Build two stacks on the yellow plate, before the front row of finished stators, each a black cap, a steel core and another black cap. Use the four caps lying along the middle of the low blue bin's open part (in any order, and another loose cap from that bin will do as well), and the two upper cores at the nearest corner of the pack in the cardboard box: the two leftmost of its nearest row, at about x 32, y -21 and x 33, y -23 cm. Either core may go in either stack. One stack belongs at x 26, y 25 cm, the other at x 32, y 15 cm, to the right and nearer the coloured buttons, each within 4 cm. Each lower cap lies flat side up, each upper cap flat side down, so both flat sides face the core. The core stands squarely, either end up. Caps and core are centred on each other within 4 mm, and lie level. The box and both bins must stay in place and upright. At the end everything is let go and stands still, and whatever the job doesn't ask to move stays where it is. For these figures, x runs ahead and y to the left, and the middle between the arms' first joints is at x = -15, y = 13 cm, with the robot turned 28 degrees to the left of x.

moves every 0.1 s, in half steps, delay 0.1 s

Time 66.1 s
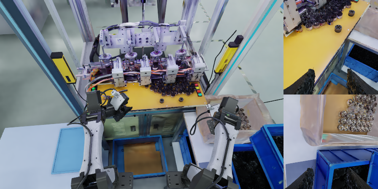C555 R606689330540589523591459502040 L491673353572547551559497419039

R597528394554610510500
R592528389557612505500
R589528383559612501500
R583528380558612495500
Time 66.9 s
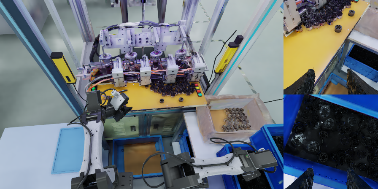C555 R629702283554584505525490404040 L491673353572547551559497419039

R570562455522540483500
R568570480512520484500
R567568490505510483500
R564564494504504485500
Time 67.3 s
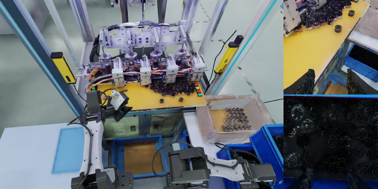C555 R634715276555583501504499400040 L491673353572547551559497419039

R558562493502502486500
R548536495502502486500
R538512494500502486500
R523502494500502490500
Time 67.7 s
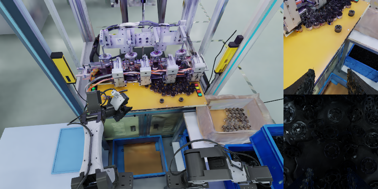C555 R639724277557582502503500400040 L491673353572547551559497419039

R517504493501502494500
R513506494
R511508494
R509508495
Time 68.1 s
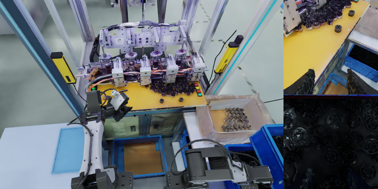C555 R640724276559580502503500400040 L491673353572547551559497419039

R506504497
R504502497
hold
hold
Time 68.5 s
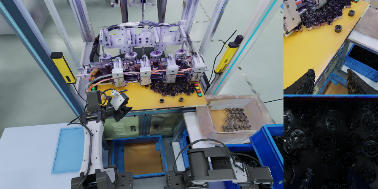C555 R641724276560580502502500400040 L491673353572547551559497419039

hold
hold
R510514500498500500494
R522524501498500498494
R525530502
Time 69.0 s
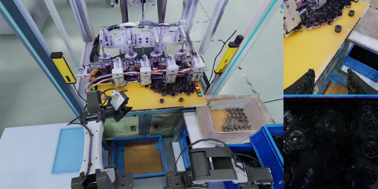C555 R642726276560580502502500400036 L491673353572547551559497419039

R523524503
R520514501499500494500
R514512500
R510508500
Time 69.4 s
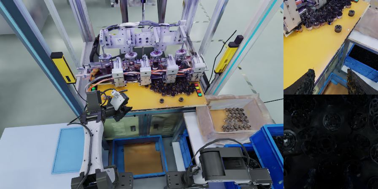C555 R644731276559581502502500400035 L491673353572547551559497419039

R505504503
R501504504
R499504504
R498504502
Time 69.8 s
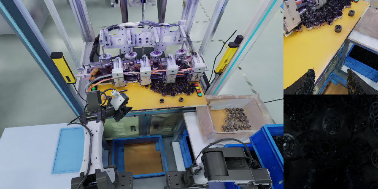C555 R645731276561579501502500400035 L491673353572547551559497419039

R498504502
R498504502
R498504502
R496504501
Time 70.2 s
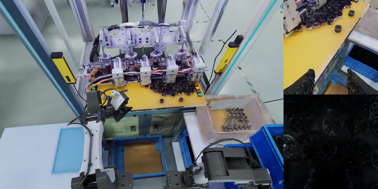C555 R645731276561579501502500400035 L491673353572547551559497419039

R496504501
R496504501
R496504501
R496504501
R496502501
R496504501
R496504501
R496502501
R496502501
R496502501
R496502501
R496502501
R496502501
R496502501
R496502501
R496502501
R496502501
R496502501
R498502500500500502485
R498502500500500502485
R497502496498502502492
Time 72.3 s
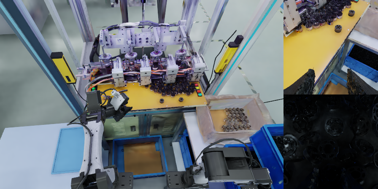C555 R645731276561579503503501400026 L491673353572547551559497419039

R497502492
R497494492
R495484495
R493466493498502500506
R493452493
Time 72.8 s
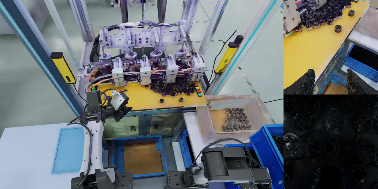C555 R645731276560580502503501400024 L491673353572547551559497419039

R489430496
R483414496
R475390498
R471372498499498494500
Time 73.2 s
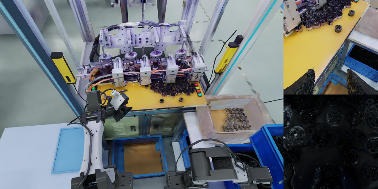C555 R640724276558582502502501400024 L491673353572547551559497419039

R470370519499490494500
R468382539497480496500
R465410578498464498500
R466426606498450498500
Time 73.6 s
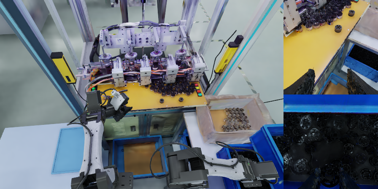C555 R634707280558581506507502400024 L491673353572547551559497419039

R467438630499440494500
R471438644500436490500
R469436652504434485500
R467434655505436483500
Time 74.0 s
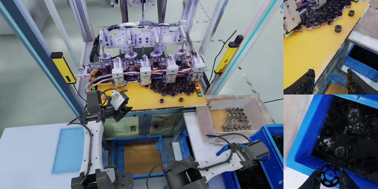C555 R625703302549584523540501408024 L491673353572547551559497419039

R462436651508438485500
R457440652508440487500
R448440650510442486500
R440440649512442486500
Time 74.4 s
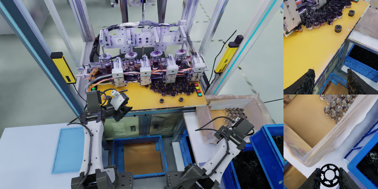C555 R614699327536584539572501430024 L491673353572547551559497419039

R431438646514442488500
R425438645516442487500
R415438645519440489500
R404438642521440491500
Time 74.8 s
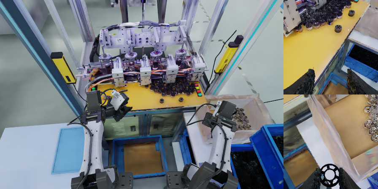C555 R598697347521585548591501458024 L491673353572547551559497419039

R403442634521444493500
R402444628523450494500
R412452613526460496500
R420458601526470498500
